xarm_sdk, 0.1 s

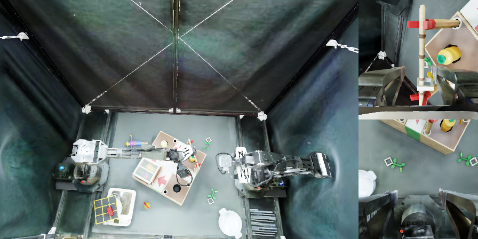R -3 -291 284, 2 23 -97, 100 0 2, 59. L 93 -112 200, 23 -68 -70, -22 66 -71, 39. Camera -220 -21 1244, 43 -1 -90, 3 -100 3
right.set_servo_cartesian([-2.9, -290.8, 284.2, 179.0, -13.0, 90.2])
right.set_gripper_position(836)
left.set_servo_cartesian([92.7, -112.5, 200.3, -134.4, 0.1, -161.3])
left.set_gripper_position(560)

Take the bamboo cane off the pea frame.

right.set_servo_cartesian([-3.1, -290.6, 284.3, 179.0, -13.1, 90.3])
right.set_gripper_position(850)
left.set_servo_cartesian([93.5, -114.0, 193.7, -134.9, 0.1, -161.2])
left.set_gripper_position(570)
